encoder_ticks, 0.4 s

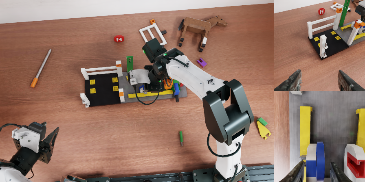R joints 26 121 89 -49 -17 -65, 363 -12 60, -1 31 -95, 100 6 1, 30. L joints 66 61 44 -79 64 97, 190 308 218, 80 -40 -45, -44 -90 1, 40. Camera 49 61 910, 33 -4 -94, -8 -100 1
2344,3429,3059,1489,1856,1304,30,2804,2739,2550,1144,2771,3150,40

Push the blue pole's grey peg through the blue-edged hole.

2326,3393,3087,1423,1850,1290,31,2804,2739,2550,1144,2771,3150,40
